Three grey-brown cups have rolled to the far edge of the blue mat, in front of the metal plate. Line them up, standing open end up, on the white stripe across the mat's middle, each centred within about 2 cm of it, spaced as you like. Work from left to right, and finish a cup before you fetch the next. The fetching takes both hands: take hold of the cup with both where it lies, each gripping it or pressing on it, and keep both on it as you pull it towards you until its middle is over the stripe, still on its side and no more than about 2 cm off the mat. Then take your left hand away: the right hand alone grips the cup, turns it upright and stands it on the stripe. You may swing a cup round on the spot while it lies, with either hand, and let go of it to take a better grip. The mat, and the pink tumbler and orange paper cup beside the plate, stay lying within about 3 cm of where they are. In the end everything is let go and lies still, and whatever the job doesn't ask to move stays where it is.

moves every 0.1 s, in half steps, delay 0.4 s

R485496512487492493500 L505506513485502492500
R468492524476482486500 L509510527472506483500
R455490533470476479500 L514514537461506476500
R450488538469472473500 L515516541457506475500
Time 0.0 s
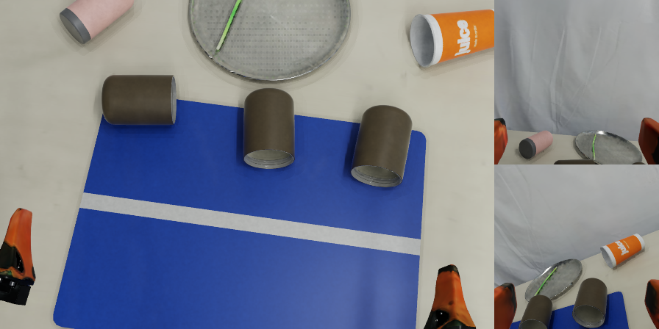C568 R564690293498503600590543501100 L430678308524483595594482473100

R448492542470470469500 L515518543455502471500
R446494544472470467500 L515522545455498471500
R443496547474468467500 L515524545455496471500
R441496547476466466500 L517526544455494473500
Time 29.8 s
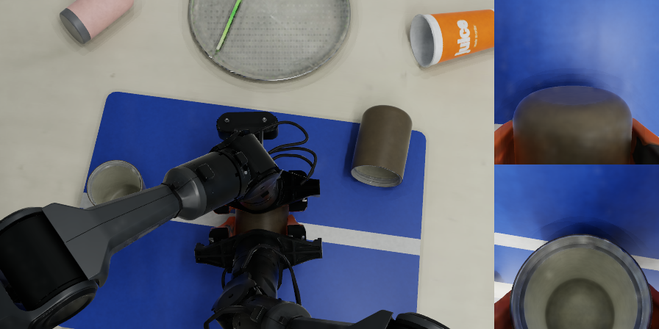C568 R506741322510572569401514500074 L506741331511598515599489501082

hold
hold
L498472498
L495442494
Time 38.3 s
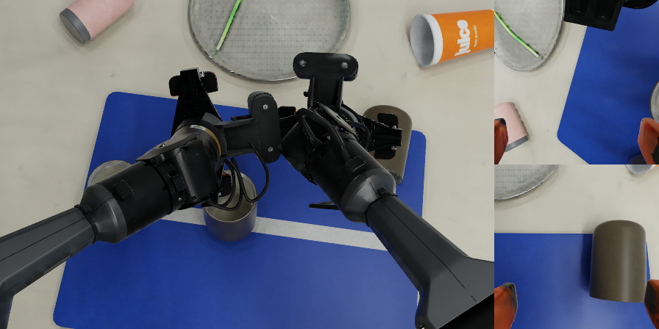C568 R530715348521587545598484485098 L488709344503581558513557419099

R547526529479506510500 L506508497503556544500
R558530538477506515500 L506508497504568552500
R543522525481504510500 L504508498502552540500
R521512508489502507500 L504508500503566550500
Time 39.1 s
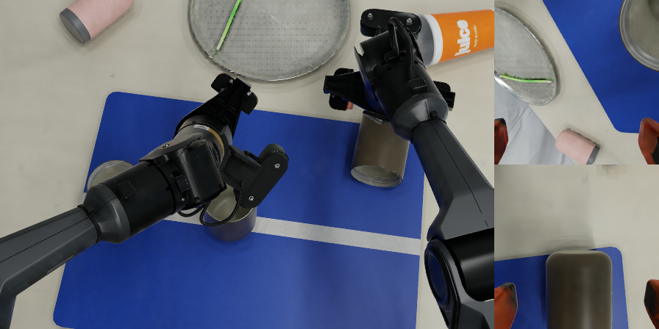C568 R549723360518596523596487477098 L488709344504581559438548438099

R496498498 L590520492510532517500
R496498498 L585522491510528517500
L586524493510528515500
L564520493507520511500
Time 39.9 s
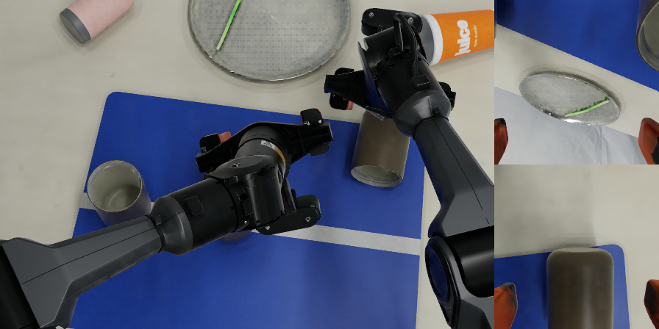C568 R548723360516596522597488478099 L508713344510576564404525486099

L561528491509518511500
L570528492511518511500
L578530494513520511500
L560528493511516509500
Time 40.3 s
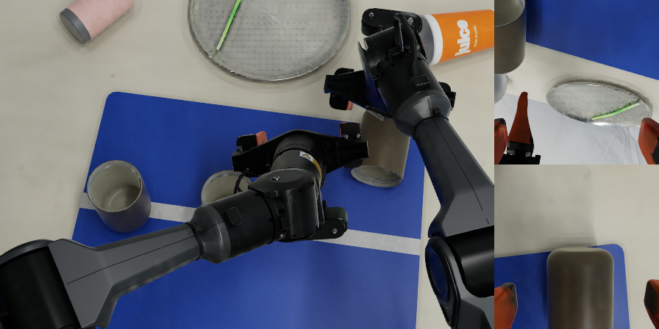C568 R548723360516596522597488478099 L519716343514573566402520498099

L551526492509514509500
L547524493509512507500
L544520495509510505500
L536520494507508505500
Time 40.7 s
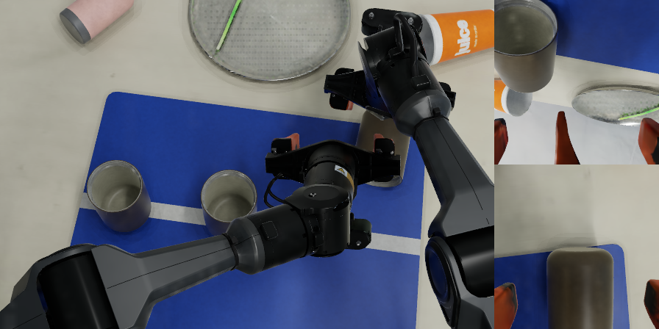C568 R548723360516596522597488478099 L530720343518570569402516509099

L531518493507508505500
L525516493505506506500
L521514494504506504500
L517512494504504504500
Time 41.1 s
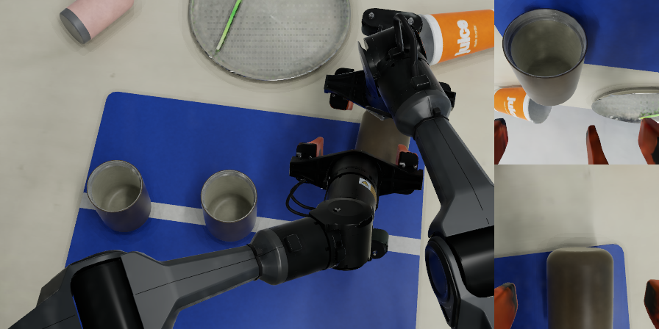C568 R548723360516596522597488478099 L538723342521567571402514516099

L517512494504504504500
L519514494504504504500
L515512494502504504500
L510510495
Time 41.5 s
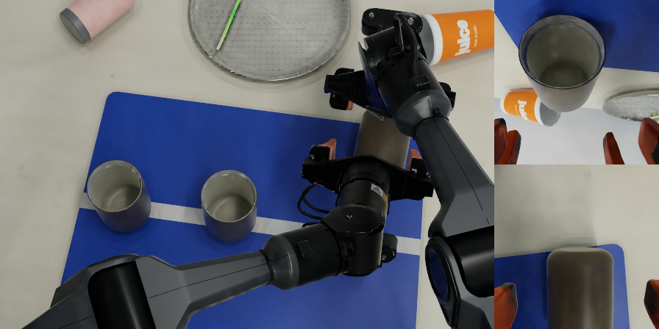C568 R548723360516596522597488478099 L542725342523566572403513520099

L504508496
L502508496
L501508494
L502508496
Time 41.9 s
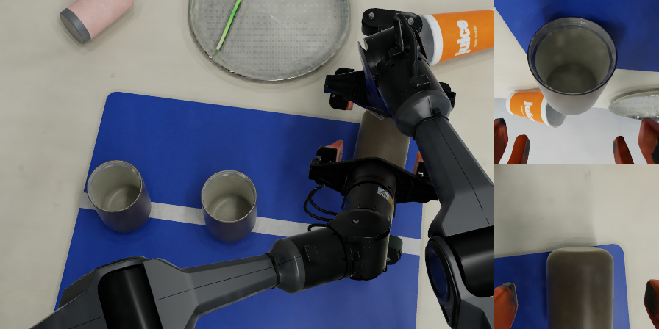C568 R548723360516596522597488478099 L544725342524564573403512522099

L502506496
L500504496
hold
hold
hold
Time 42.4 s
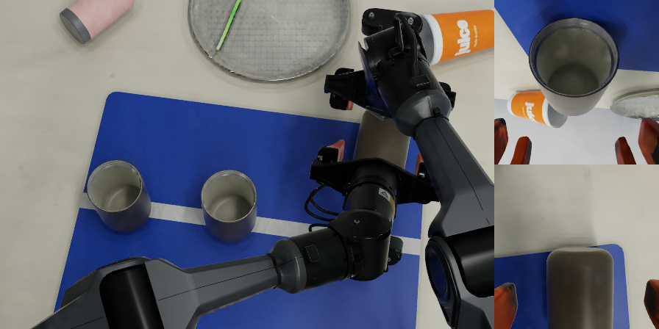C568 R548723360516596522597488478099 L545726342524564573403511522099

hold
R501528494 L501526512
R503552488 L504548522
R504566481 L505560526
R501546492 L504540522
R502538502 L508528521
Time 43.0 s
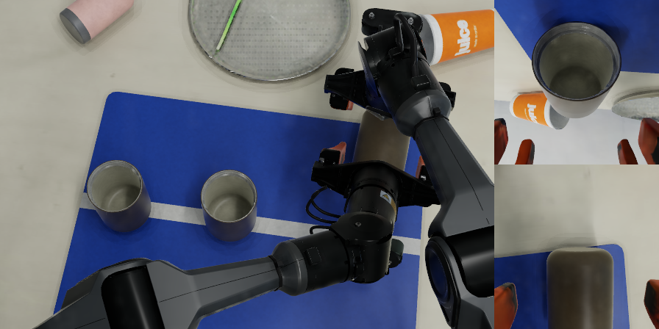C568 R548724359517596521597488478099 L545727341524564572403511523099

R505536508 L510518521
R507540507 L512518521
R509538505 L508520521
R508532503 L508518517
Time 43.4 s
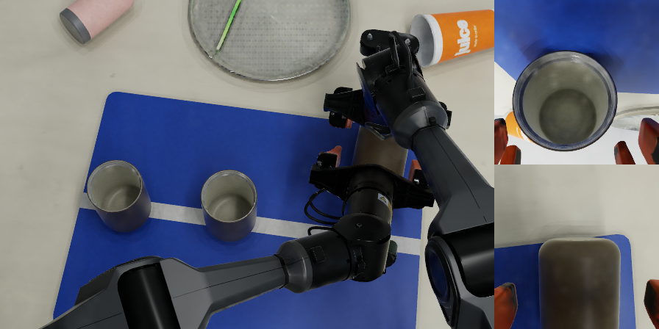C568 R548732357516597520597488478099 L545736343522565572403508522099

R508528503 L508514515
R506524503 L508510515
R506524503 L508510515
R506524503 L506510515
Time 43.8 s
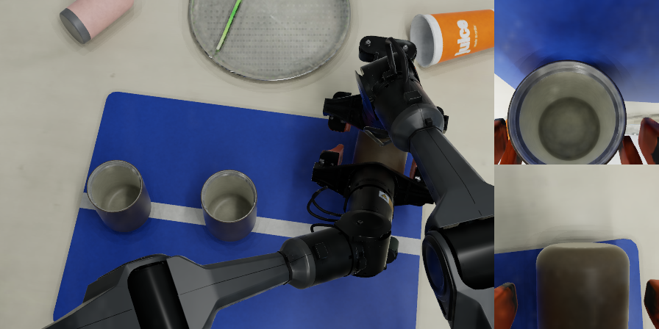C568 R549737357516597520597489478099 L546739346522565573403508522099

R506522501 L504508514
R506516501 L503504510
R504512502 L503500508
R504508502 L505498508
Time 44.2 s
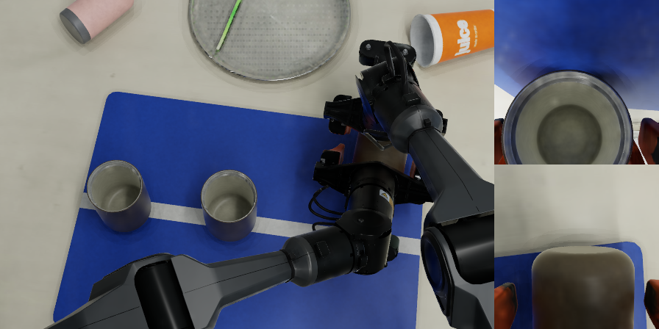C568 R549739358516597520597489478099 L547742347522565573403509522099

R504508500 L505496506
R504506502 L503496506
R504508502 L501498506
R502506500 L500498504
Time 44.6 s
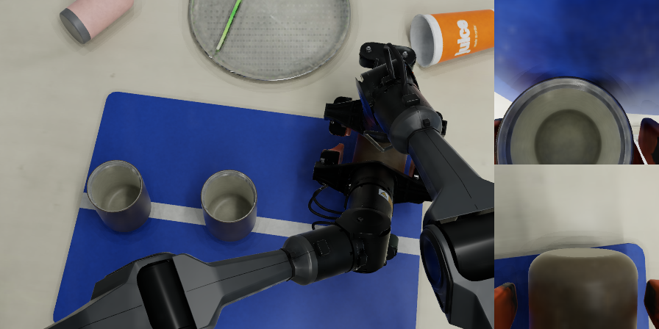C568 R550741358516597520597489478099 L547743348522565573403509522099

R502504500
hold
hold
hold
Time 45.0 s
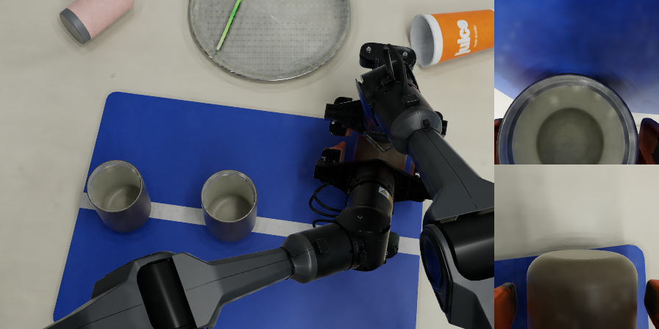C568 R550741358516596521597488478099 L547743348524565573403510523099

R500500500500500500461 L500500500500500500461
R500500500500500500461 L500500500500500500461
R500500500500500500475 L500500500500500500476
R500500498500500500486 L498500500500500500486
R500500498500500500486 L498500500500500500486
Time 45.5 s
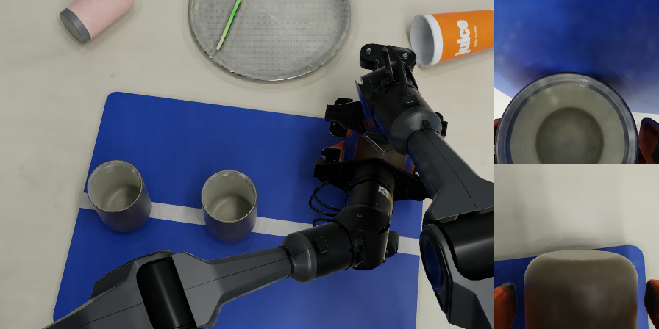C568 R550742358517596521597488478092 L547743348524565573403510523092

R500500498500500500486 L498500500500500500486
R500494482500504500490 L496494482500504500490
R500490464500508500490 L492488465500508500490
R497490438498516498490 L489490441500514500490
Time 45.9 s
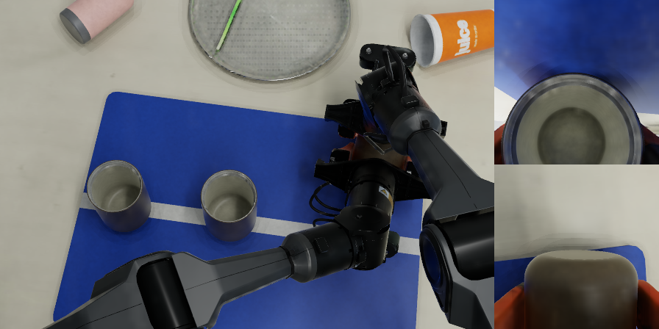C568 R550742358516596521597488478075 L547743348524565572403510523075

R497492422500520498490 L490490425500518498490
R501492432500518498490 L493490436500518498490
R501490432502518498490 L493490434502520500490
R500490428502520498490 L490490431502520500490
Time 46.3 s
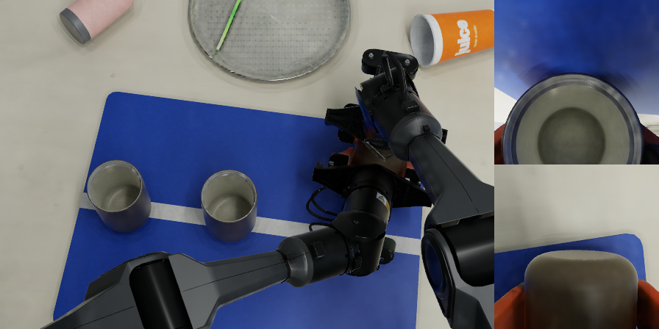C568 R550742354517597520596489473075 L547742345527565571404510527075

R499490436502518498490 L491490439502516500490
R498490442502516498490 L492490445502516500490
R498490448504514500490 L491490453502514500490
R499490452504512500490 L491490457502512500490
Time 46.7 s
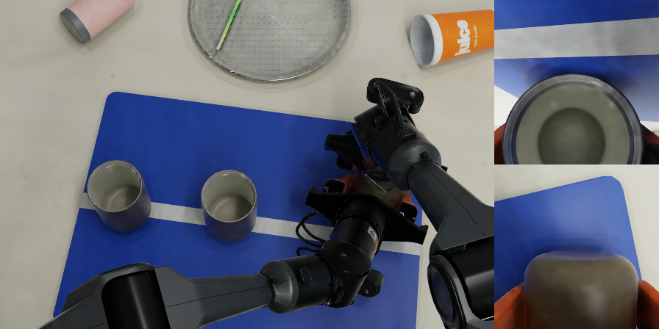C568 R550742342519597517592488462075 L545742333535565567408511538075

R500490460502510498490 L492490463502510500490
R499490470502508498490 L493490473502506498490
R500492478502506498490 L494494481502504498490
R500494482 L496496482502504498490
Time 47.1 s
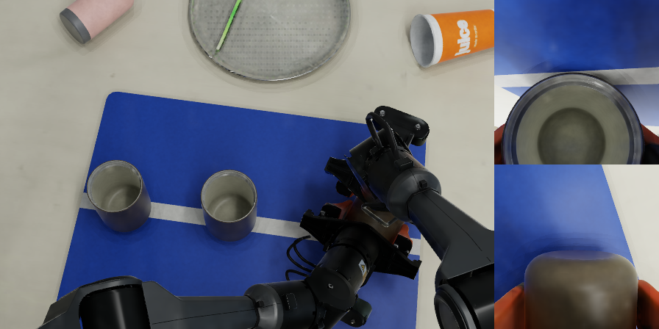C568 R549742330521597515587488452075 L544742322543566562413511548075

R502496484502504498490 L496496484
R500496484 L496498484502502500490
R500496484502502498490 L498498484500502500490
R500498484502502498490 L496498482500504500490
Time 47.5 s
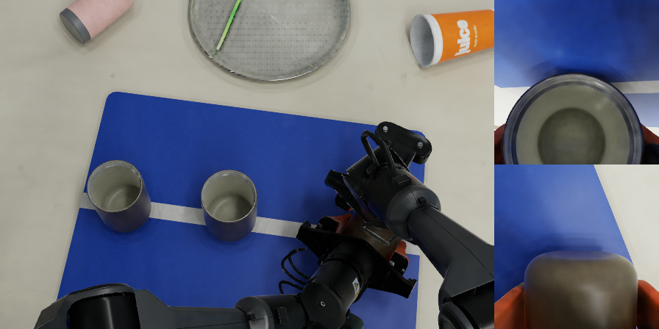C568 R549742326522596514585488448075 L543742317546565560415511552075

R501498488 L496498486
R501498492 L499498490
R503498494 L499498494
R503498494 L499498494
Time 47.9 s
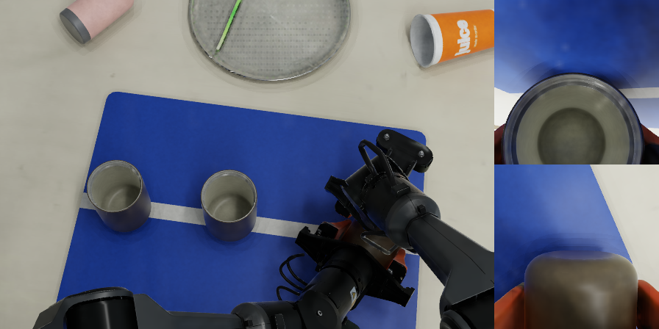C568 R549742324522596515584489447075 L543742315547565560416511554075

R503498494 L499498494
R502498496 L499498494
hold
hold
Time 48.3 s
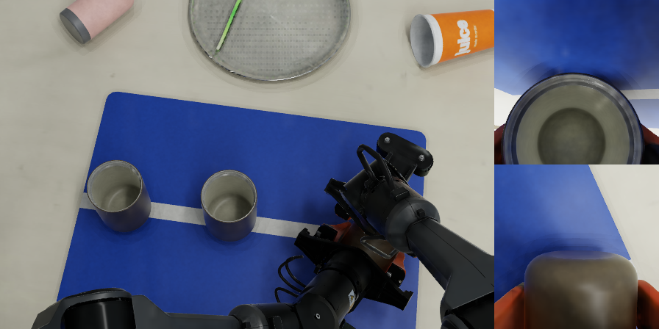C568 R549742323523596515583489446075 L543742315548565559417510555075

hold
R502498500500500500525 L498498500500498498526
R502498500500500500525 L498498500500498498526
R500498500500500500518 L500500502500500500518
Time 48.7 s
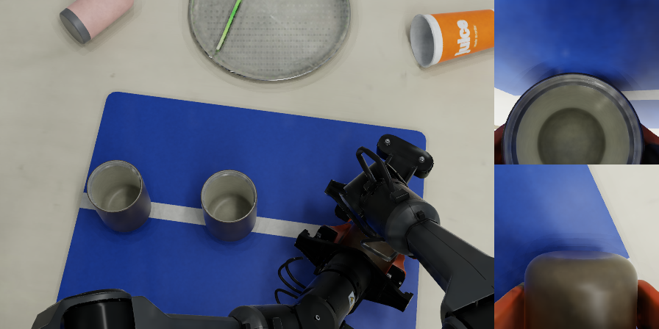C568 R549742323523596515583489445075 L543742314548565559417510555075

hold
hold
hold
hold
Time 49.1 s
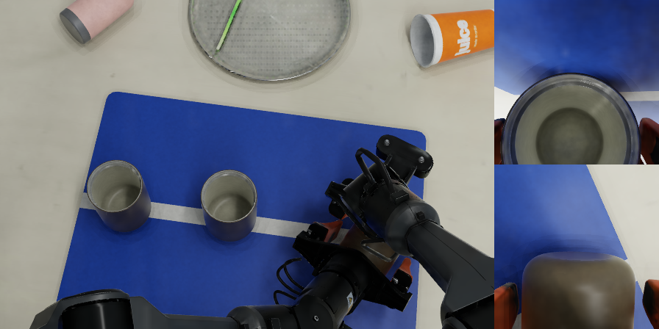C568 R549742322524596515584488447097 L542742314547565559417512554099

L491474489
L479448478
L471428471
L475446477
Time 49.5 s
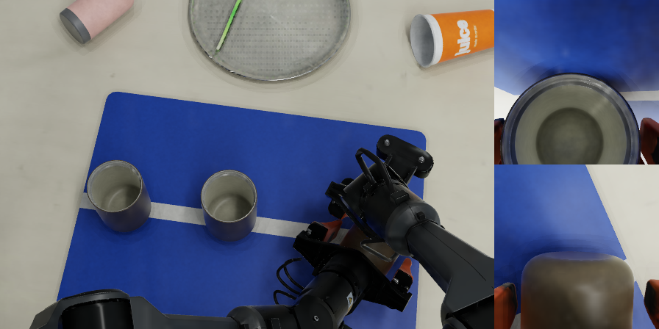C568 R549742322524596515584488447098 L542742314547565559417511554099

L460454488500496500500
L443456494502494500500
L429450498502492498500
L448462502502494498500
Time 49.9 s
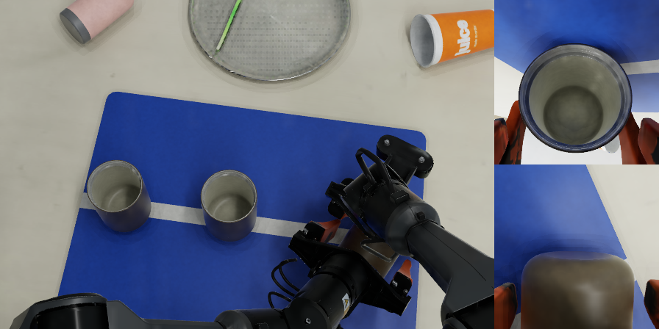C568 R549742322524596515584488447098 L540732310549564559418512555099

L446466506502494496500
L437468513501492494500
L422464519501490494500
L440472519501490494500
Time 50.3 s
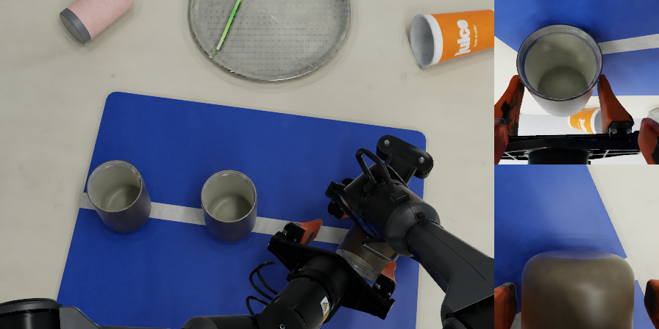C568 R549742322523596515584488447098 L533725309548563560417512554099

R488500481 L440472519501492494500
R476500460504500498500 L432472522501490494500
R466502443 L420468525501490494500
R473504453 L442478518501492494500
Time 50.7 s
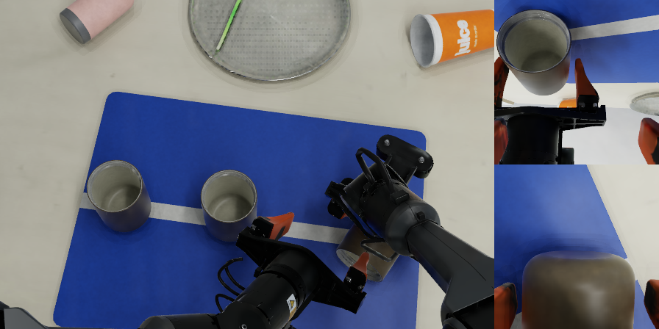C568 R549742322523596515584488447098 L522718310548561563415514551099

R485504471509496491500 L441478516501494494500
R496504480515496486500 L435474517501492492500
R498504484518496484500 L428470520501492492500
R497504490515496488500 L443478514499494494500
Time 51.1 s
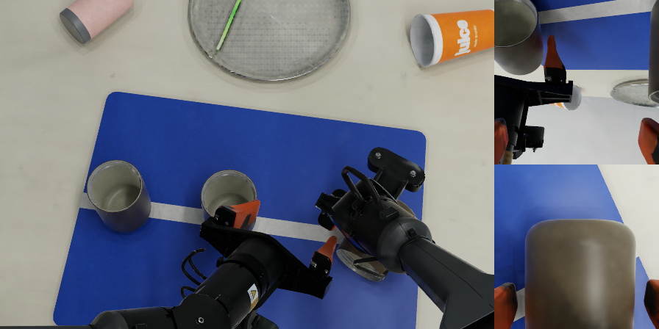C568 R544741317523596517583489446098 L512713313547559566414516548099

R498504498515494492500 L453484511499496494500
R498504500513494493500 L459488509
R500504500511494493500 L461490508498498496500
R498504500510496495500 L466490506
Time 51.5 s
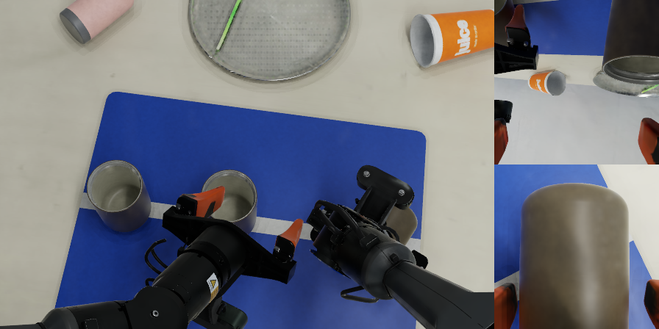C568 R543741313530593523583487445098 L502708316546556569412519544099

R500504498508494495500 L472494503498498498500
R500506498506494495500 L476498503
R500506496504494496500 L480500502
R500506498504496496500 L482502502498498498500
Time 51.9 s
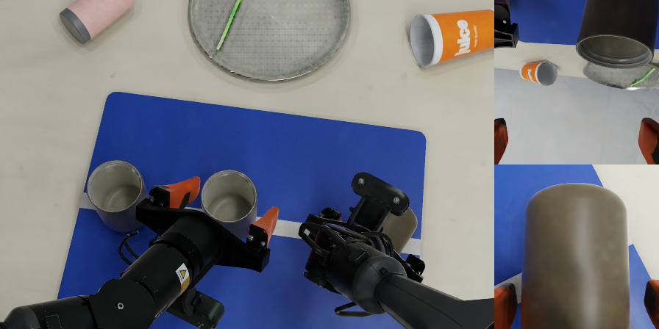C568 R543740314533589531583488445098 L494704318547554570412521542099

R500506496504496496500 L482502502
R502506496504496496500 L482502502
R502506496502496496500 L486500502
R500506498 L492504499
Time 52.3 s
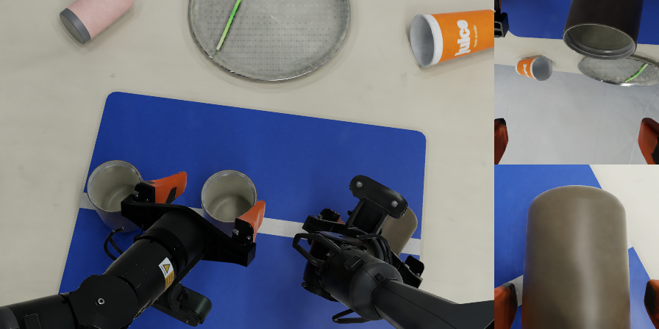C568 R543740314534588533583489445098 L491703319546553571412521541099

R500504500 L496506498
R500504500 L498508498
L498508498
L500508498
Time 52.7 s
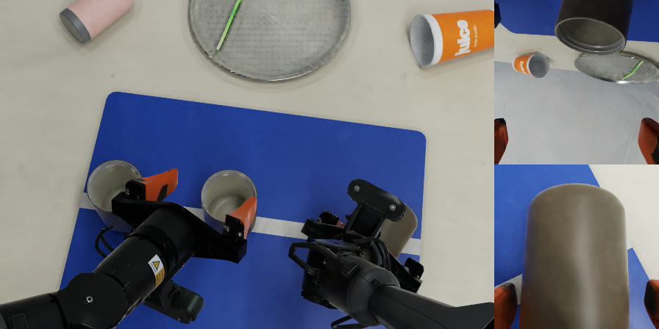C568 R543740314535587536583488446099 L489702320546553572411522541099

L500506498
hold
hold
hold
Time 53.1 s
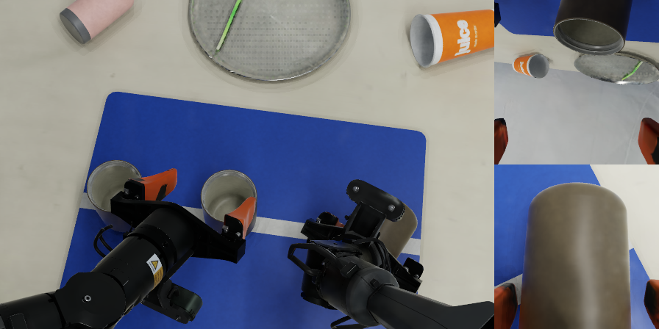C568 R543741314535586536583488446099 L489702319546553571411522541099

hold
hold
R500500500500500500461
R500500500500500500461
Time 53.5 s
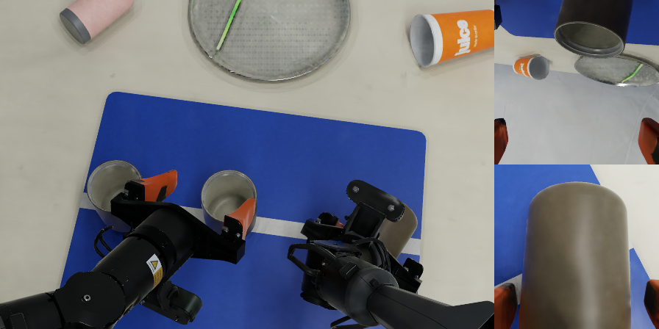C568 R543741314536586536583488446099 L489702319546553571412522541099

R500500500500500500475
R500500500500500500486
R500500500500500500486
R500500500500500500486
R498470500497508506490 L474500503502494498500
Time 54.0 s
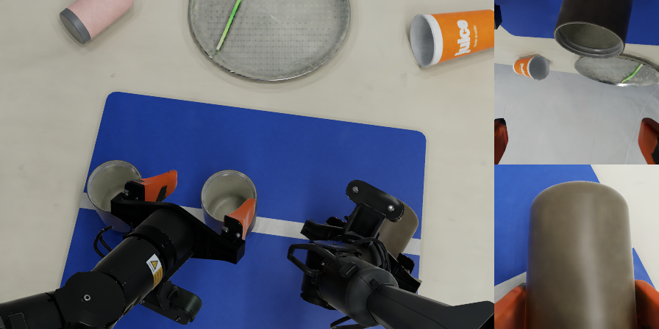C568 R543741314535586536584488446074 L489702319546553571412522541099

R496440500495514513490 L450500505502488496500
R496442502495512511490 L456498505502488496500
R498452504494520517490 L451494507504486498500
R497466506490528523490 L439492511506484497500
R493470507487534532490 L425494514508480495500
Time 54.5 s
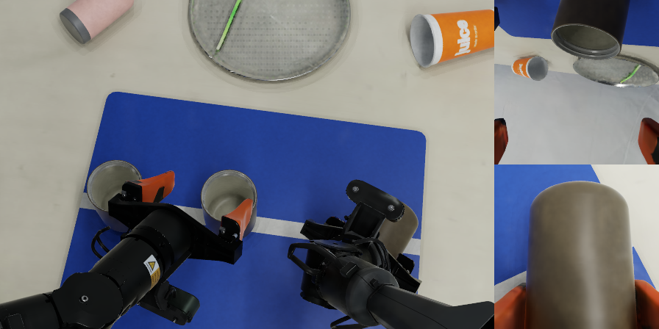C568 R543740313535587534583489445075 L487703319546554571411523540099

R489472507488536536490 L419494515508478495500
R487472507488534538490 L421494515508478495500
R487474507488534540490 L421492515506478495500
R485472510488532540490 L421492513506478495500
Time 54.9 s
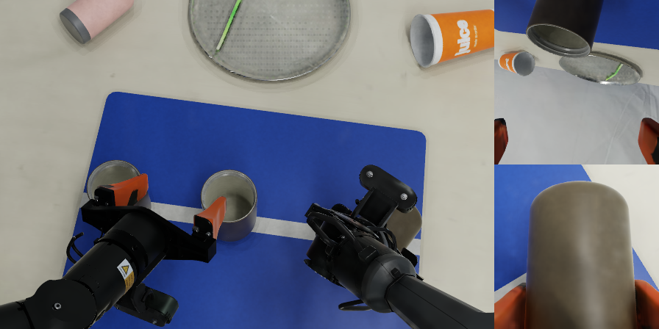C568 R542735313529592526577493436075 L478703319542552574409524534099

R483472510488530542490 L421492513506480497500
R483472512491530543490 L419496511506480497500
R481474512491528543490 L419496511506480497500
R481472514493528543490 L423498510506480497500
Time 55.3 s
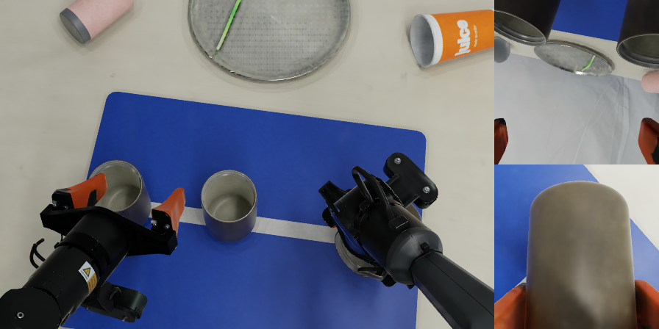C568 R541733314515598513563501422075 L466703321535549579407526525099

R479472514493528545490 L426498508504482498500
R481474514493528545490 L428498506504482496500
R480474516495528545490 L430498506504484496500
R483478514498518532490 L454498503502490498500
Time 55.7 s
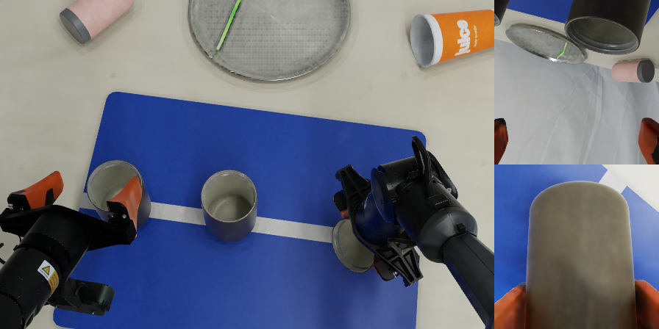C568 R540732314495600504547506412075 L453702323527546584405528515099

R485482512498518532490 L480498500
R485484510496522537490 L498498500
R485484510495526543490
R483482510493528545490
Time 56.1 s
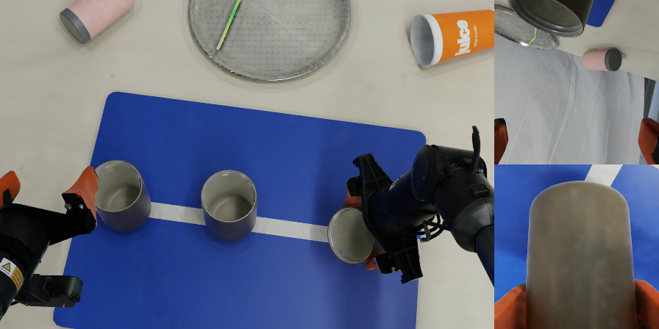C568 R538729316474597502531510405075 L440702324518544588405530504099

R481482510495528547490
R481480510495530547490
R481480512497530547490
R481478514499532546490
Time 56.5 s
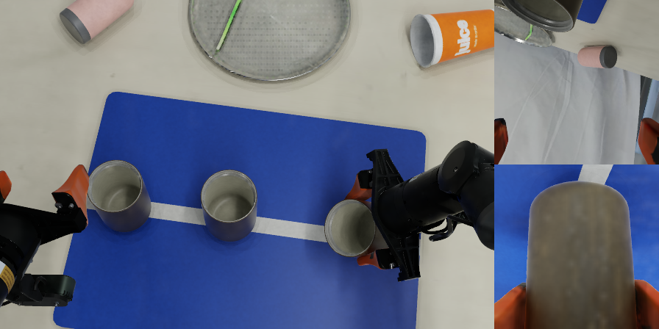C568 R537729317457590504516512402075 L438701324518544588405530504099

R482478516501534544490
R484478516501534544490
R484480518501536544490
R484480520503536544490
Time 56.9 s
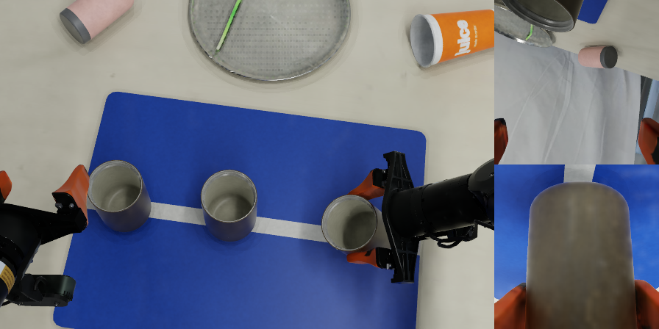C568 R535728317437577510494508401075 L438701324518544588405530504099

R488488519504528534490
R492494517505520524490
R494496515506514517490
R495498513506512515490
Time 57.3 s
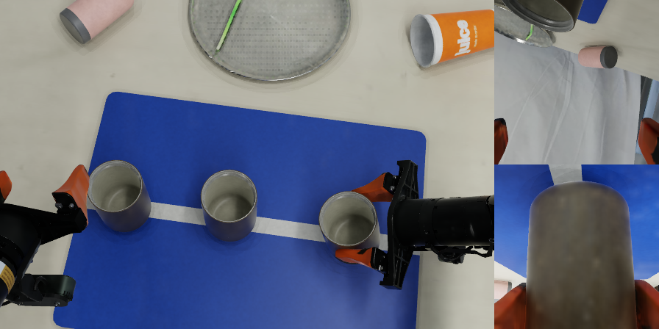C568 R533728318427565521476504403075 L438701324518544588405530504099

R496498515505510513490
R498498514505510513490
R497500512505510511490
R499498510505508510490
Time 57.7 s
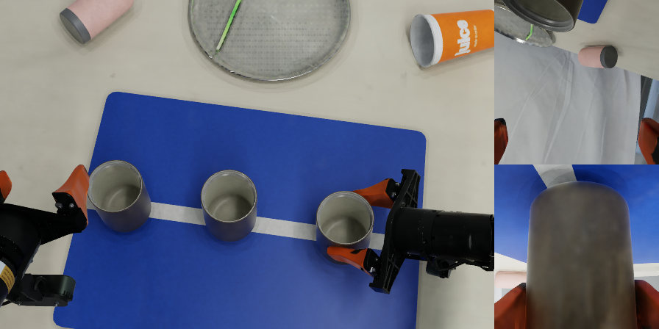C568 R532730319423558528466500406075 L438701324518543588405530504099

R501498510503506506490
R503498508502504504490
R503496508
R503496506
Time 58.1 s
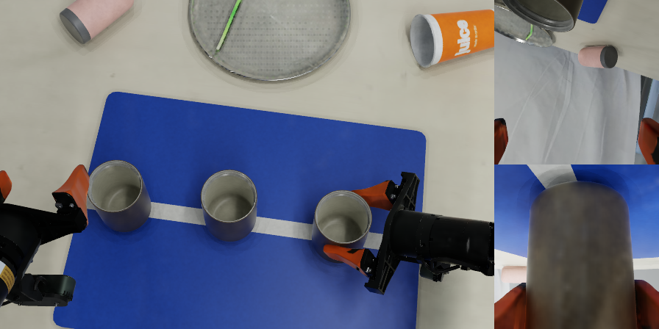C568 R531731320422553532462500407075 L438701324518543588405530504099

R503498506
R503498506
R503496506
R502498504
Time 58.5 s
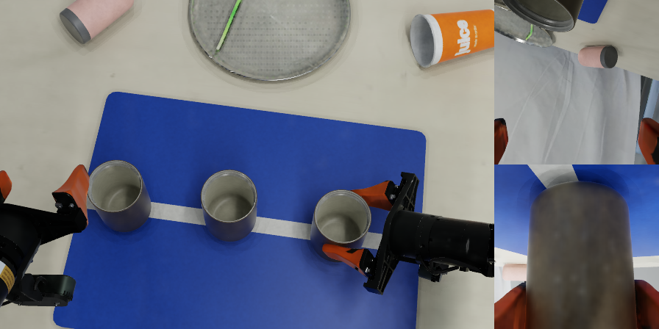C568 R531731320421552533462500408075 L438701324518543588405530504099

R502498504
hold
hold
hold
